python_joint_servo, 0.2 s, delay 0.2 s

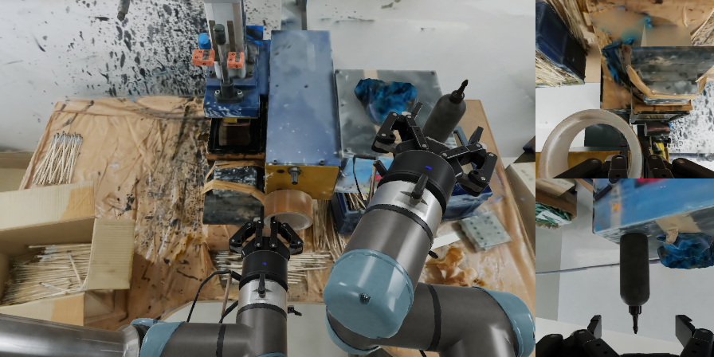R joints 87 -122 123 -170 -116 5, 424 -237 569, 86 -49 -17, 50 87 0, 79. L joints 1 -129 141 -103 -20 -88, 386 14 326, 94 0 -34, 0 100 1, 15. Camera 81 -5 975, 51 3 -86, 4 -100 -1
right.servo_j([1.514, -2.124, 2.149, -2.975, -2.026, 0.089])
right.gripper.move(0.079)
left.servo_j([0.009, -2.252, 2.457, -1.800, -0.350, -1.539])
left.gripper.move(0.015)

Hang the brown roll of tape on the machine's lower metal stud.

right.gripper.move(0.080)
left.servo_j([0.022, -2.241, 2.463, -1.853, -0.350, -1.502])
left.gripper.move(0.000)
